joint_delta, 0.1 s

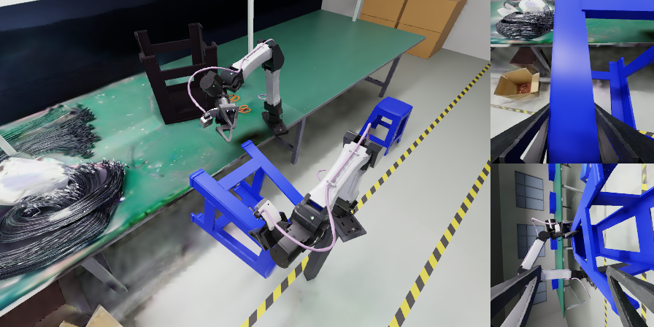R joints 27 98 86 -23 -53 52, 340 18 323, 7 93 -35, 12 -36 -93, 89. L joints 26 97 70 -51 53 82, 359 335 187, 46 -66 -59, -86 -51 -9, 51. Camera 520 689 895, -23 -65 -73, -94 34 -1

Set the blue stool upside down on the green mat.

R515526485571487546501 L518485505351541508461
